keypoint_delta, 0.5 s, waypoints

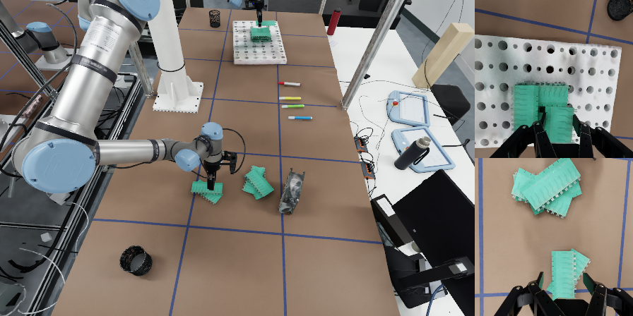R -98 953 540, -6 99 -10, -5 -11 -99, 87. L 173 883 1836, 11 99 8, -4 -7 100, 60. Camera 1004, 1 82 58, 100 -1 0

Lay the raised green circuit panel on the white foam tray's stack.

R492500490497500503502498494 L500500500501502467498497534
